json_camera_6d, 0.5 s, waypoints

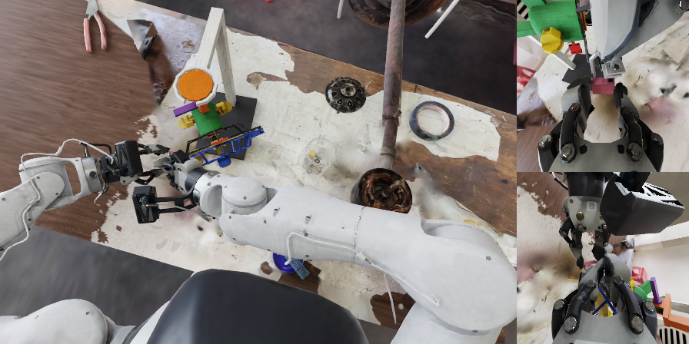R -209 -24 637, -76 -36 53, 3 -85 -53, 0. L -222 -32 708, 86 -23 46, 22 97 8, 31. Camera 833, 0 -27 -96
{"right": {"position": [-0.209, -0.024, 0.637], "rotation": [-0.644, 0.389, -0.659, 0.030, -0.848, -0.530], "gripper": 0.000}, "left": {"position": [-0.222, -0.032, 0.708], "rotation": [0.467, -0.029, -0.884, 0.219, 0.972, 0.084], "gripper": 0.031}}

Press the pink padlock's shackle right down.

{"right": {"position": [-0.208, -0.024, 0.639], "rotation": [-0.644, 0.388, -0.659, 0.029, -0.848, -0.528], "gripper": 0.000}, "left": {"position": [-0.219, -0.032, 0.695], "rotation": [0.464, -0.025, -0.885, 0.217, 0.972, 0.086], "gripper": 0.000}}
